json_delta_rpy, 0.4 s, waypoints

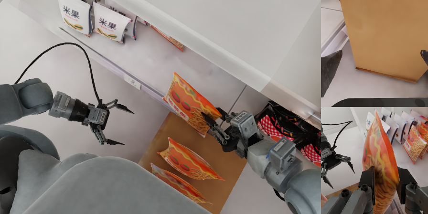R 304 13 345, 23 84 -50, 95 -31 -8, 23. L 183 184 105, 27 -86 -43, -96 -30 0, 101. Camera 112 21 1080, 18 12 -98, 54 -84 0

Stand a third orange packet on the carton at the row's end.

{"right": {"position": {"x": -23.6, "y": -41.6, "z": -11.0}, "rotation": {"roll": -0.4, "pitch": 0.7, "yaw": 7.2}, "grip": 0.00}, "left": {"position": {"x": 0.1, "y": 0.0, "z": 0.1}, "rotation": {"roll": -0.1, "pitch": 0.0, "yaw": 0.1}}}
